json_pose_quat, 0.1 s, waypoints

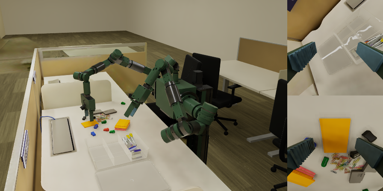R 650 -149 55, 0 -1 -100, 18 -98 1, 86. L 536 378 279, 57 2 -82, -51 -78 -38, 86. Base. Head -18 46. Camera 899 1464 791, -35 -87 -34, -93 37 0
{"right": {"position": [0.650, -0.149, 0.055], "rotation": [0.004, 0.996, 0.089, -0.002], "gripper": 0.086}, "left": {"position": [0.536, 0.378, 0.279], "rotation": [0.110, -0.900, 0.316, -0.281], "gripper": 0.086}, "base": [0.000, 0.000, 0.000], "head": [-0.313, 0.802]}

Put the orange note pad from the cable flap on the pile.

{"right": {"position": [0.650, -0.149, 0.044], "rotation": [0.006, 0.996, 0.086, 0.000]}, "left": {"position": [0.535, 0.378, 0.279], "rotation": [0.111, -0.898, 0.319, -0.281]}, "head": [-0.311, 0.795]}
